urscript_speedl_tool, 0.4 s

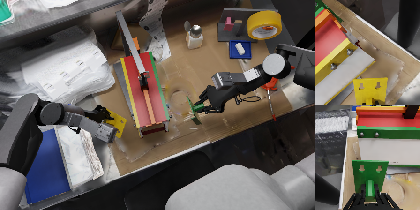R 133 939 260, -75 59 -29, -30 9 95, 17. L -154 967 218, 50 86 9, -35 30 -89, 17. Camera 1077, 0 96 27, 100 0 0

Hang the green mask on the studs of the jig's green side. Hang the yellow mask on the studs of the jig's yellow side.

speedl(in_tool([0.074, -0.011, 0.044, -0.13, 0.66, -0.06]), a=5) # right
rq_move(255) # right
speedl(in_tool([0.034, 0.007, -0.016, 0.22, 0.43, -0.45]), a=5) # left
rq_move(255) # left
